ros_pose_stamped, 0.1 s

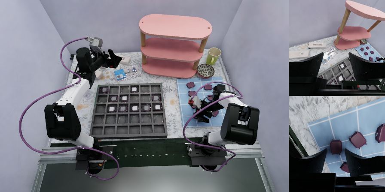R 198 -302 25, 12 48 -87, 96 -28 -2, 64. L 459 185 278, 83 -54 -15, -50 -83 24, 91. Camera -197 9 938, 51 1 -86, -2 -100 -3
right_pose: {position: {x: 0.1975, y: -0.3018, z: 0.0253}, orientation: {x: -0.775, y: -0.578, z: -0.199, w: 0.160}}
right_gripper: {position: 0.0644}
left_pose: {position: {x: 0.4586, y: 0.1855, z: 0.2778}, orientation: {x: 0.748, y: -0.128, z: 0.596, w: 0.261}}
left_gripper: {position: 0.0912}

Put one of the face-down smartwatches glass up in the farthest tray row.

right_pose: {position: {x: 0.1974, y: -0.3022, z: 0.0252}, orientation: {x: -0.775, y: -0.579, z: -0.198, w: 0.159}}
right_gripper: {position: 0.0605}
left_pose: {position: {x: 0.4586, y: 0.1854, z: 0.2780}, orientation: {x: 0.748, y: -0.128, z: 0.597, w: 0.261}}
